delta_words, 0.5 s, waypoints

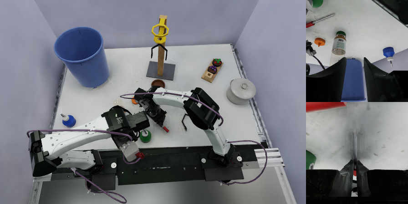R 38 944 367, 7 99 -8, 71 1 70, 5. L -151 784 274, -10 98 15, -83 0 -56, 32. Camera 957, 0 88 47, 100 0 0

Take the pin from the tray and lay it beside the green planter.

R right 7 up 1 near 6 tipnear 1 tipright 2 close 5 L up 1 away 1 tipaway 0 open 1
